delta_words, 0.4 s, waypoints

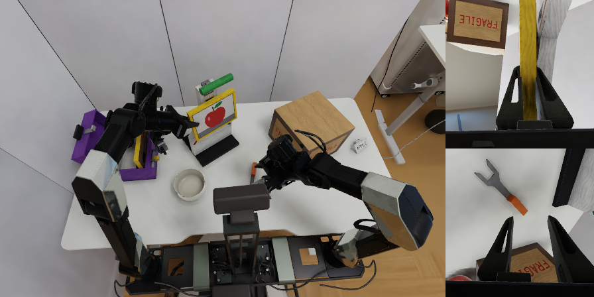R 114 706 335, -43 82 37, -54 -57 62, 41. L -102 593 455, 70 59 40, -57 12 82, 16. Camera 829, -2 86 52, 100 2 0

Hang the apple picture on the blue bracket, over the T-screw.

R left 12 down 28 away 13 tipaway 6 ccw 15 tipright 27 open 1 L left 2 down 4 away 1 tipaway 4 tipleft 4 close 16
